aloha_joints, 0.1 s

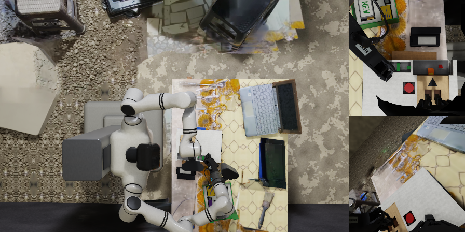R joints 68 81 -111 -56 -73 -91 163, 356 -32 121, -17 58 -80, 73 -47 -50, 0. L joints -102 -74 140 89 71 86 -172, 261 22 127, 0 -4 -100, -100 5 0, 14. Camera 201 215 1998, -1 -3 -100, 100 0 -1
[-1.772, -1.294, 2.435, 1.561, 1.234, 1.494, -2.995, 0.23, 1.182, 1.418, -1.936, -0.977, -1.274, -1.591, 2.841, 0.00]

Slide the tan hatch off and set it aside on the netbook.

[-1.790, -1.317, 2.451, 1.572, 1.243, 1.496, -3.020, 0.24, 1.185, 1.419, -1.937, -0.979, -1.274, -1.593, 2.841, 0.00]
